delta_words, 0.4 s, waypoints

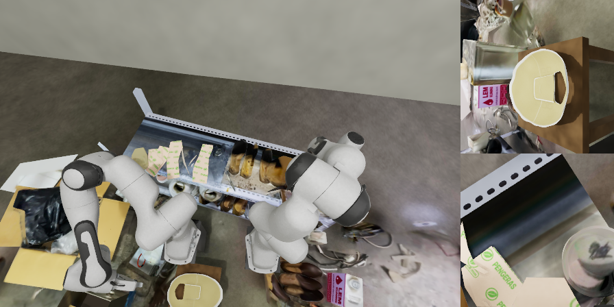R 527 998 447, 2 100 -1, 68 -2 -73, 54. L -407 1141 -81, 76 64 -12, -63 77 9, 59. Camera 1527, 2 89 46, 100 -2 0

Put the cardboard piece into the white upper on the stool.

R right 24 up 106 near 156 cw 11 tipleft 1 close 2 L right 0 open 1
